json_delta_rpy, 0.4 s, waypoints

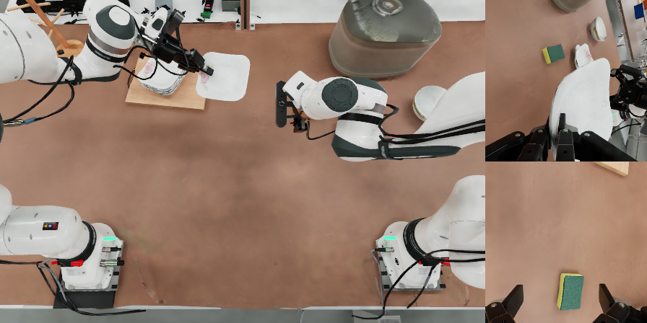R 401 -148 221, 45 12 -88, 89 1 46, 89. L 493 122 293, -16 -81 -57, -36 -49 80, 10. Camera -92 7 1032, 36 1 -93, 0 -100 -1

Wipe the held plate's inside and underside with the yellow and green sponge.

{"right": {"position": {"x": 61.2, "y": -61.5, "z": -52.4}, "rotation": {"roll": -3.3, "pitch": 14.1, "yaw": -5.7}}, "left": {"position": {"x": -0.4, "y": 2.2, "z": 0.8}, "rotation": {"roll": -1.0, "pitch": -0.5, "yaw": 0.9}, "grip": 0.00}}
